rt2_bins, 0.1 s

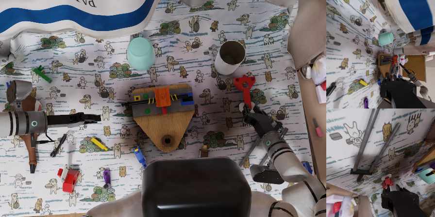R 272 -255 72, 74 9 -66, 15 94 30, 30. L 258 211 148, 10 -79 -60, 4 -60 80, 20. Camera 109 28 964, 20 -1 -98, -7 -100 0

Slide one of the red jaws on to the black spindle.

0 132 127 125 108 124 137 134 128 128 128 128 128 128 177
